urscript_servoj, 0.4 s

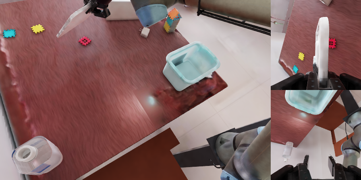R joints 122 -60 54 -75 -41 -101, 392 335 401, -50 58 -64, -77 -64 1, 42. L joints 113 -65 86 -146 -83 -99, 649 763 266, 47 33 -82, -67 -47 -57, 14. Camera 105 848 686, 38 -30 -88, -34 -93 17
servoj([2.1246, -1.0495, 0.9441, -1.3050, -0.7069, -1.7715]) # right
rq_move(132) # right
servoj([1.9758, -1.1412, 1.5021, -2.5419, -1.4499, -1.7308]) # left
rq_move(215) # left

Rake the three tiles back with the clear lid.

rq_move(134) # right
servoj([1.9978, -1.0264, 1.3873, -2.6213, -1.4611, -1.7115]) # left
rq_move(255) # left
